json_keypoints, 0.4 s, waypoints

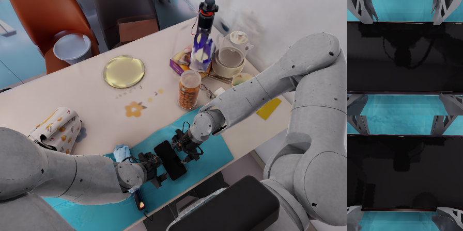R 241 -65 33, -3 51 -86, 100 5 0, 66. L 234 28 36, 5 -52 -85, -100 -7 -1, 67. Camera 114 33 786, 36 -21 -91, -49 -87 0
{"right": {"points": [243.7, -126.6, 136.3, 197.6, -67.2, 33.3, 283.8, -62.5, 33.6]}, "left": {"points": [228.0, 91.1, 137.8, 190.3, 25.6, 35.0, 276.7, 31.4, 36.1]}}

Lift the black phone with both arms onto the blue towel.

{"right": {"points": [237.2, -103.3, 122.9, 191.6, -40.9, 21.5, 277.4, -36.9, 21.8]}, "left": {"points": [227.1, 104.2, 123.3, 187.9, 36.7, 22.5, 273.9, 40.7, 23.2]}}
